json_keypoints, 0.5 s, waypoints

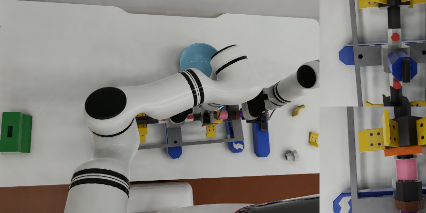R 321 -226 79, -5 1 -100, 100 6 -5, 22. L 309 -54 172, 1 -17 -98, 100 0 1, 28. Camera 153 197 892, 23 -17 -96, -5 -98 17
{"right": {"points": [326.9, -226.6, 199.2, 299.8, -227.0, 80.5, 341.8, -224.4, 78.3]}, "left": {"points": [307.9, -33.1, 289.7, 332.8, -54.1, 171.8, 284.8, -54.0, 171.4]}}

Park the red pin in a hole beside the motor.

{"right": {"points": [326.8, -226.9, 198.8, 310.4, -226.7, 79.5, 330.3, -225.5, 78.4]}, "left": {"points": [293.7, -15.2, 259.8, 327.2, -36.6, 144.2, 280.9, -36.2, 140.1]}}
